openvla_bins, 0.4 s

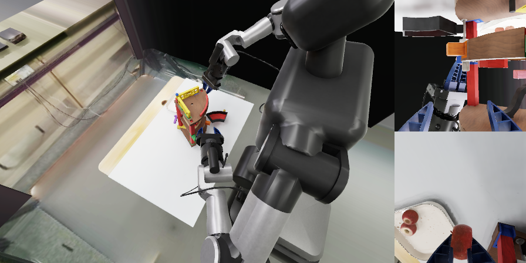R 45 -229 1065, -29 47 83, 63 75 -20, 12. L 52 -13 870, -3 -59 81, -100 2 -2, 54. Camera 910, 0 -51 -86

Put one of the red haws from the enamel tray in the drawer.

154 156 109 128 128 128 13 128 128 128 128 128 128 137
